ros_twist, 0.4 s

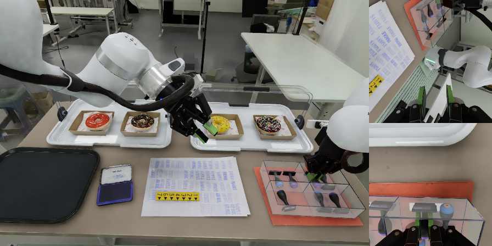R 356 -426 25, -1 7 -100, -1 -100 -7, 13. L 346 -67 203, -47 -72 -50, -13 -51 85, 37. Camera -65 3 573, 78 -1 -63, 1 -100 3

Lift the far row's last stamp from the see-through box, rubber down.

right_twist: {linear: {x: 0.000, y: -0.010, z: 0.116}, angular: {x: 0.00, y: 0.00, z: 0.00}}
right_gripper: {position: 0.024}
left_twist: {linear: {x: 0.000, y: 0.000, z: 0.000}, angular: {x: 0.00, y: 0.00, z: 0.00}}
left_gripper: {position: 0.038}
